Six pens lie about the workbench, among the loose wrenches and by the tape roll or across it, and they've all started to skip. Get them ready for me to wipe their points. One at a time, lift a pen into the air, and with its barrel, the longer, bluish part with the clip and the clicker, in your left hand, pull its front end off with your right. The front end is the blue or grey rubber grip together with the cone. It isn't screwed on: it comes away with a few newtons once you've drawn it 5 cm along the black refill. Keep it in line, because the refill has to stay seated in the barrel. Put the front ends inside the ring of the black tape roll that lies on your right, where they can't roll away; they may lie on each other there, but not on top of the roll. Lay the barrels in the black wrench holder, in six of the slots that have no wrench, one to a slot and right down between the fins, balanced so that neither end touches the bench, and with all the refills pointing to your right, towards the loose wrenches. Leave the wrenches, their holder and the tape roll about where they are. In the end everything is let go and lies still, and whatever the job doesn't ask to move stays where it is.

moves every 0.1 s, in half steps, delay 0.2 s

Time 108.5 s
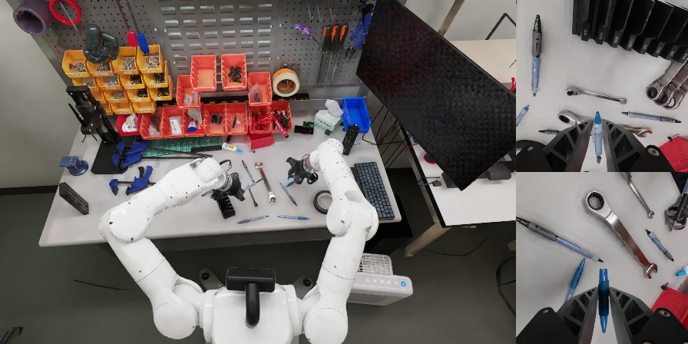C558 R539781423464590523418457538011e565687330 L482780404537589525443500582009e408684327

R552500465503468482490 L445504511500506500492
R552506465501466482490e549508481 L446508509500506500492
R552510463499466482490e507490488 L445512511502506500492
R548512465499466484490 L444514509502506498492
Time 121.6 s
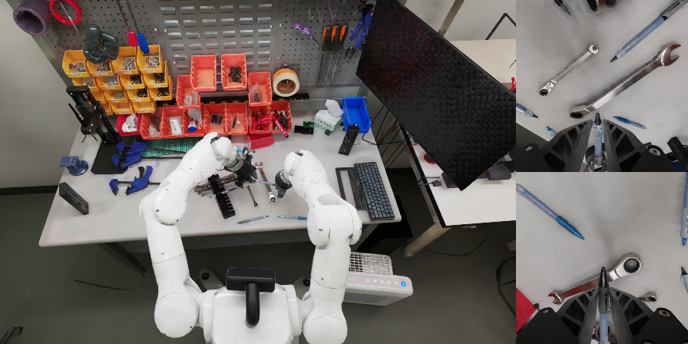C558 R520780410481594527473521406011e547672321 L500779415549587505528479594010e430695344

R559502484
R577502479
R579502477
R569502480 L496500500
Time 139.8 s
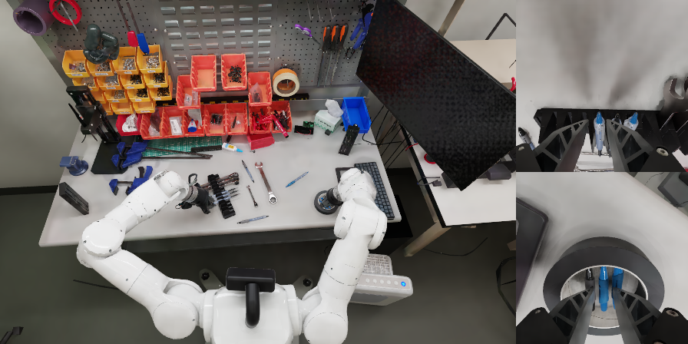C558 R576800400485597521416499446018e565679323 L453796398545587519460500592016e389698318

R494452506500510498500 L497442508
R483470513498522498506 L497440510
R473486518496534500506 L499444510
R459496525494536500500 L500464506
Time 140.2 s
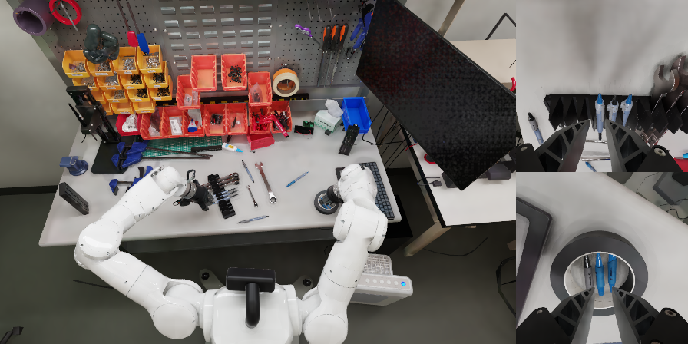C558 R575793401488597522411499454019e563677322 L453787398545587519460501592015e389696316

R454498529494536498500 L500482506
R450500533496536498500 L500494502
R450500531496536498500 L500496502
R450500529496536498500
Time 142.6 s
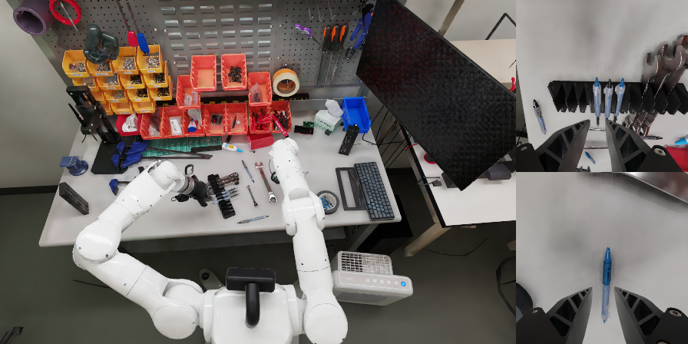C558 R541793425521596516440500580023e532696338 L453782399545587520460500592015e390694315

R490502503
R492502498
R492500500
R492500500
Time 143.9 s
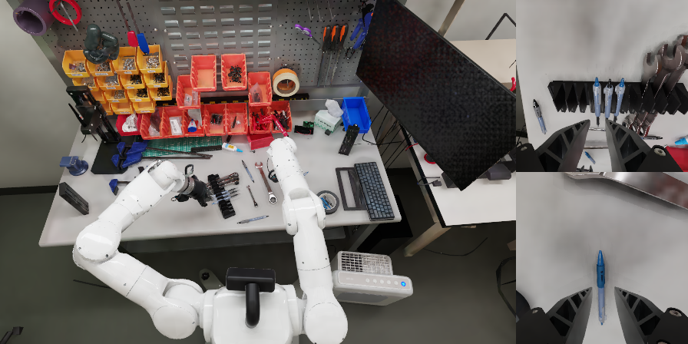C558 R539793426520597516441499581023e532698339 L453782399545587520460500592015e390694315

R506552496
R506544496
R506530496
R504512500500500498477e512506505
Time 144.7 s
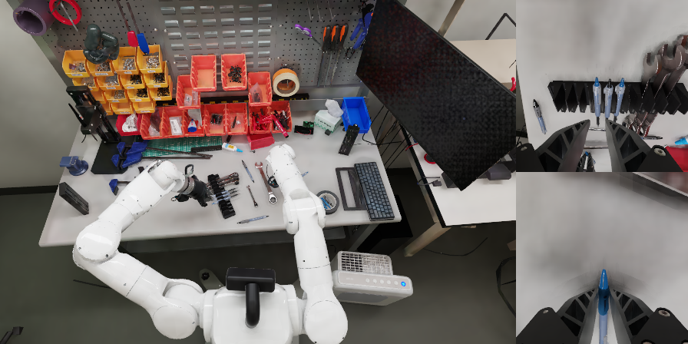C558 R539803426521596516441500581011e533701340 L453782399545587520460500592015e390694315

R502478498
R502452498
R500428502498490500490
R500418504498480500490
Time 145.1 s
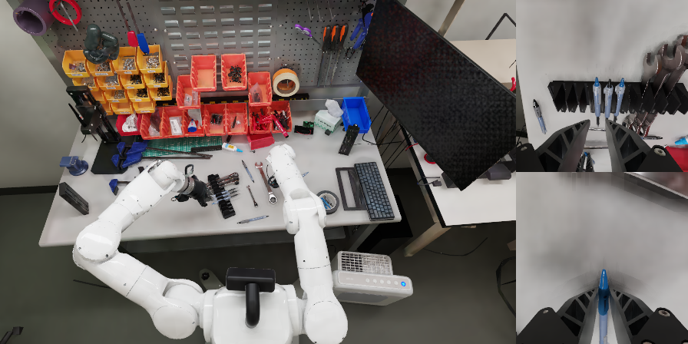C558 R539800425521597515441500581011e534699340 L453782399545587520460500592015e390694315

R500430506500482500490
R498438502500476500490
R496440496496466502490
R494448496498462502490e523462481
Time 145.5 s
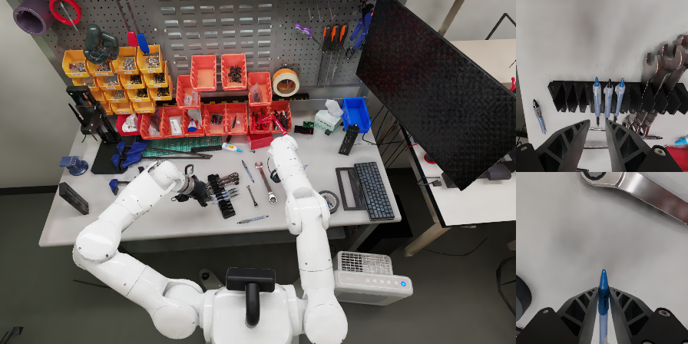C558 R538787424519597515429502570011e535693337 L453782399545587520460500592015e390694315

R492462497500462500490
R483484487496460502490
R483492487498460502490
R485494487498462500490
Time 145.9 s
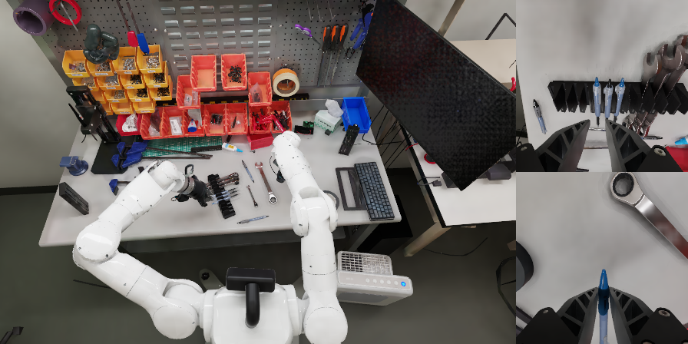C558 R536781423513598517412503547011e538687333 L453782399545587520460500592015e390694315

R483494483498460500490
R481494485500460500490e537482488
R481496483500462500490e545484489
R475496484498460504490 L502500502
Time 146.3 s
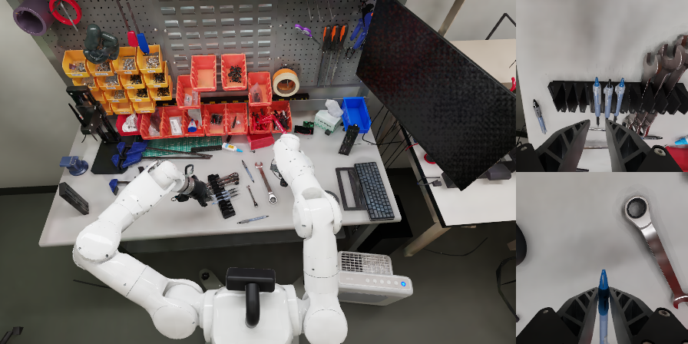C558 R533780420509598519402506519011e541683331 L453782399545587520460500592015e390694315

R477496481498460502490
R481496485500462502490 L512494505502510502513
R481496485502460502490 L525490508504518504513
R483496485502460500490 L541482517506522504508
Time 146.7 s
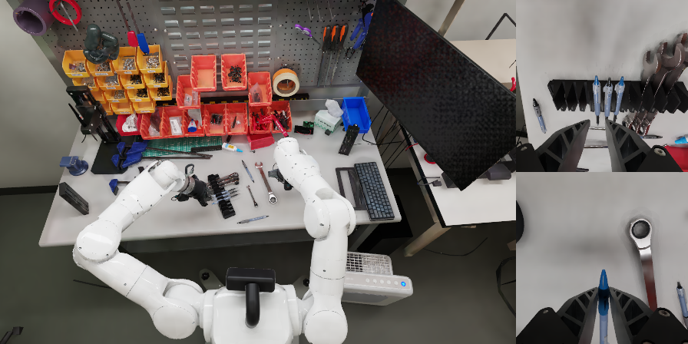C558 R529780417503598521401505490011e549681329 L454782399545587519462500593020e391693316

R483496485500462500490 L551480521508524503500
R485498487502462502490 L556478523508526503500
R487500487502460502490 L556478523506526504500
R487502487502460502490e524498493 L556480525506526504500
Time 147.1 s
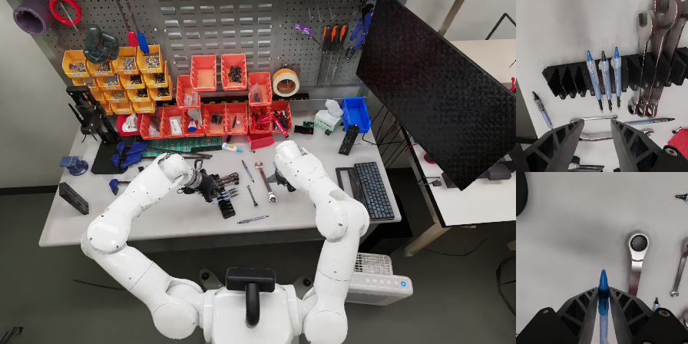C558 R526780415498597523408507462011e557681328 L463778403546587516479494598027e398691323

R485500489502462500490e505490490 L558482524508526503500
R495498490504462496490 L558486524508526502500
R494498492506460498490 L558488524508526502500
R491498491506462500490e499484486 L556492525508524502500
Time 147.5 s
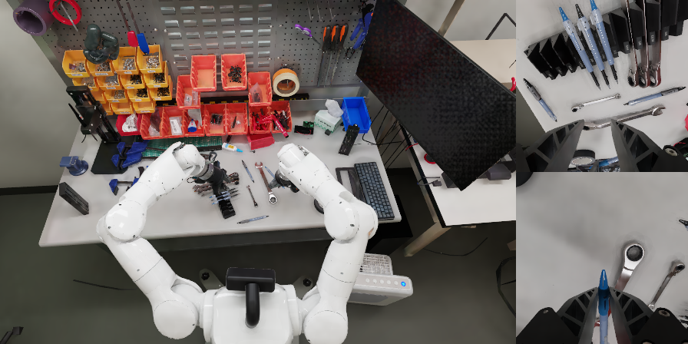C558 R523780413492597523423509437011e561681327 L475774408547587511498488599027e408689330

R491498491506462500490e489480485 L558492522508524502500
R504496496504478496490 L533498514504514502500
R504498496504478496490 L529500512504516502500
R498498494506470496490 L531502512506520502500
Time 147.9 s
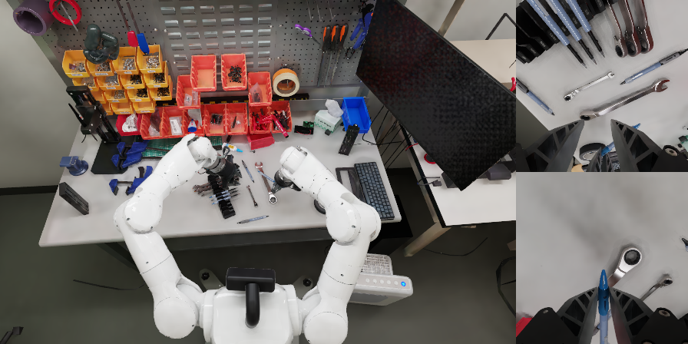C558 R522780412486596525440512421011e562679325 L485772412548587508513483598027e416690337

R500498494504478498490 L529502508504516500500
R502498496504480498490 L520504507502510500500
R502498496506476498490 L519506509502508500500
R502500494506478498490 L522506507502508500500
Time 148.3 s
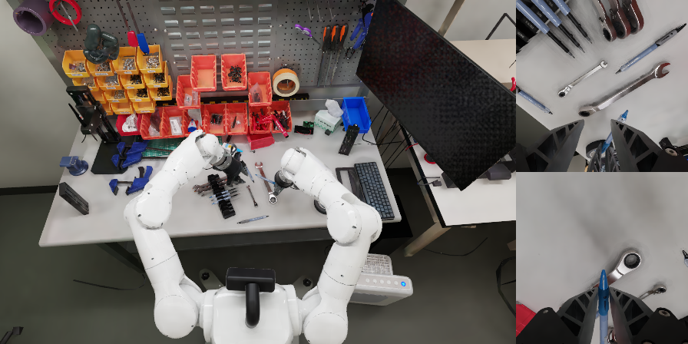C558 R520780411484595526455516412011e562679324 L489772414549587506523480595027e421692340

R504500496502488498490 L512504503
R502498496502490498490 L510504503
R500498500504488498490 L512506503
R500498498502488500490 L516506503
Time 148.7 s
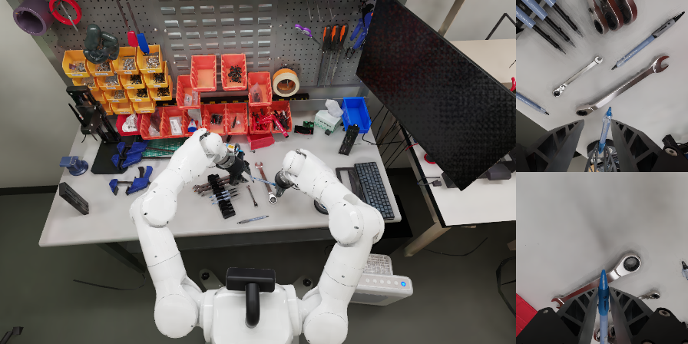C558 R520780411482595526466519408011e563678323 L492773415549587505526479594027e424693342

R504500496500490500490 L512504501
R504500498 L510502503
L508502503
L506502502
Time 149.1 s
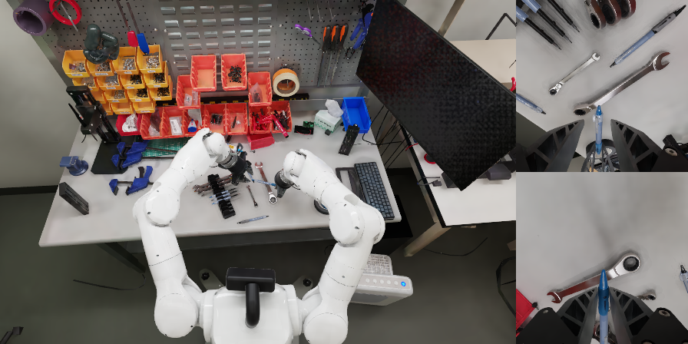C558 R520780410480595526473520406011e563678323 L495774416549587505527480594027e426694342

hold
hold
hold
hold
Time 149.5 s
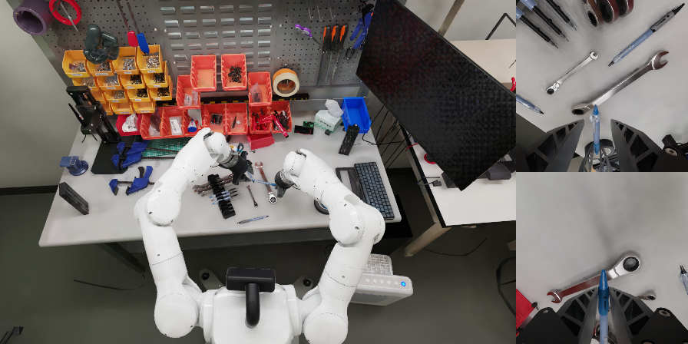C558 R520780410480595526473520406011e563678323 L495774416549587505527480594027e427695343

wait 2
L512516497
L522532495
L522532493
L514522495
L506510500502502500473
L502504500502502500473
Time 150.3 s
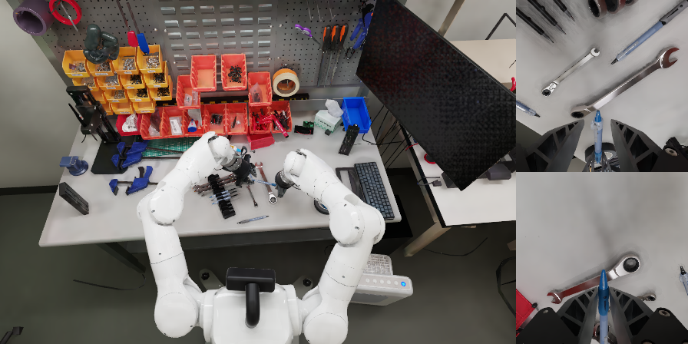C558 R520780410480595526473520406011e563678323 L499779415549587505527480594027e428696344

L500500500500500500485
L498500500500500500490
L498500500500500500490
L500500500500500500490
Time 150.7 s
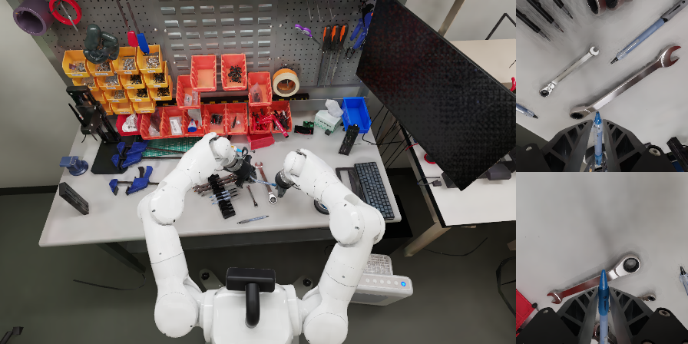C558 R520780410480595526473520406011e564678323 L499779415549587505527479594010e428696344

R508500498
R516500495
R537500488
R557502482
R571502480
R575502479
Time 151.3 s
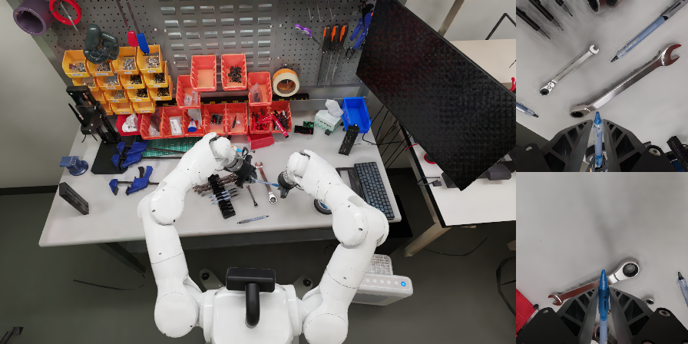C558 R526780409480594526474520406011e567677321 L500779415549587505527479594010e428696344

R565500480500504500490 L496500500
R555500483 L494500498500496500490
R545500487496514504490 L477500489496486500490
R542500491494522504490 L463498482492480500490
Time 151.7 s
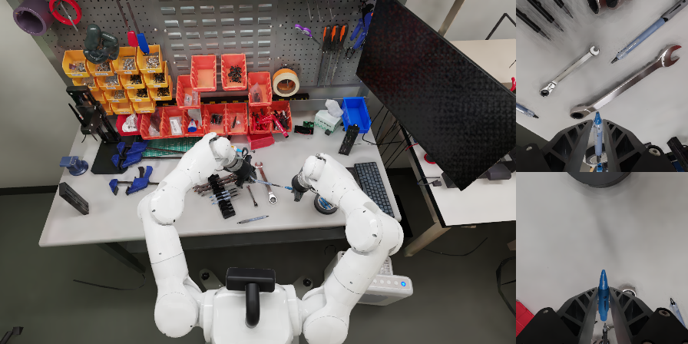C558 R539780405481595526472521406011e573677316 L499780415549587506526479594010e426695343

R546500493492526504490e505496490 L448498475492476500490
R552500493492528506490e505496490 L442498472492474500490
R562502494492530504490 L436500468490474499490
R560504494492530504490 L438502468492474498490
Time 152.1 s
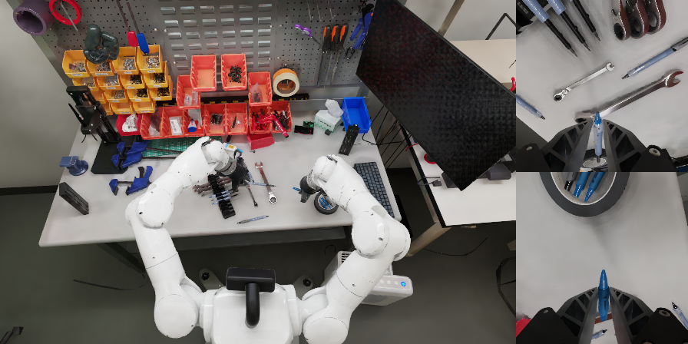C558 R548780403482595525456515412011e576677314 L489780411547588509510485598010e418692338

R558512494494530504490 L438506468492472498490
R558520492494530504490 L440510466492472498490
R558528492492530504490 L438518468492474498490
R556534493492530506490 L440520468492474497490
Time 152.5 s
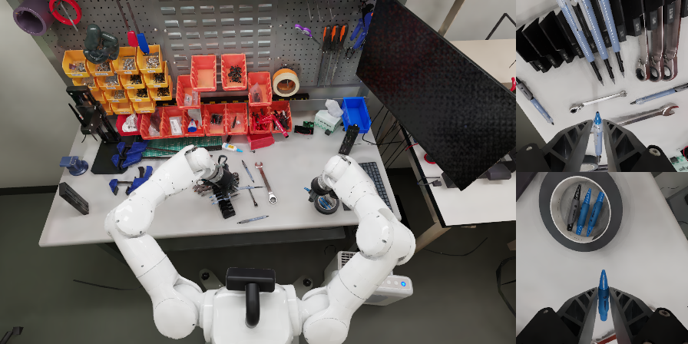C558 R559782402484596524438509422011e579678312 L476781405545588513490491599010e407690330

R550538493492528504490 L442522470492474497490
R542536493492526504490 L450522473492476497490
R526524496496518502490 L469516482494484498490
R524522495496516502490 L475512486496486498490
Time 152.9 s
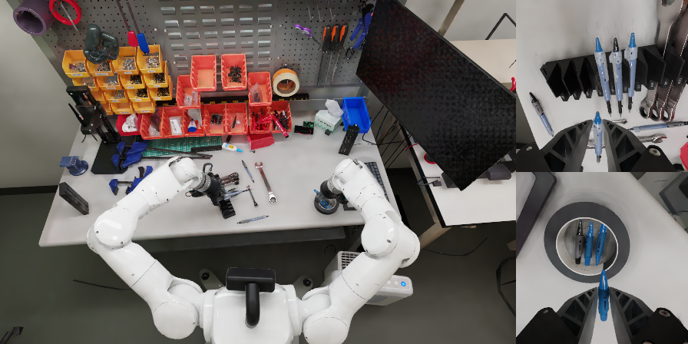C558 R569787402485596523424503436011e583680312 L464786399543589516472497596010e397692323

R520522495496516502490 L477510487498486498490e471520478
R520522495494516502490 L477512487496486498490e471522480
R512514495496508502490e496502506 L492504495498492496490
R510512497 L496502496
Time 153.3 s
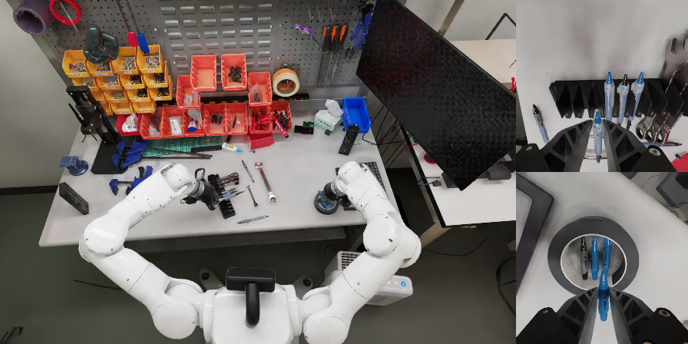C558 R573791401486596522417501444011e584682313 L459788397542589518462499592010e392694319

R510514495 L492504495
R510514495498502500490 L490506495
R510512495 L490504495
R510512497 L492504495
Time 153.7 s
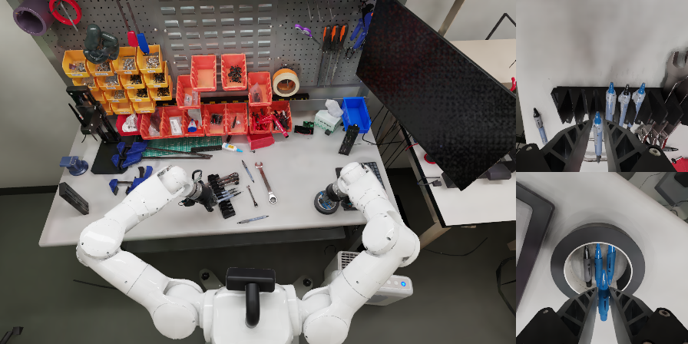C558 R574792401486596522416500445011e584683314 L457789396543589518461500592010e390696317

R510514497 L492506495
R508514496 L494504494
R506508496 L498500496
R502504498
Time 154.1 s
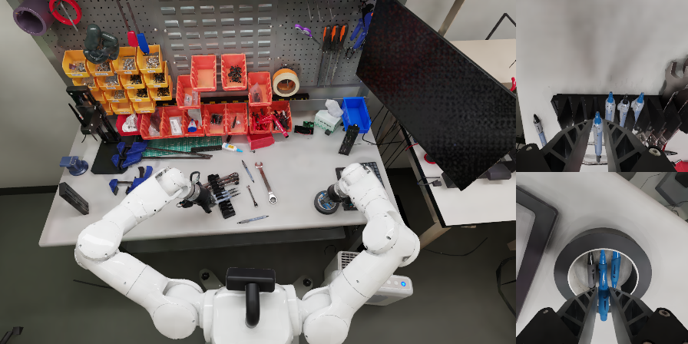C558 R576794401486597522416500446011e585684314 L455791395543589518461500592010e389697316

R500504498
R500504498
R500504498
hold
hold
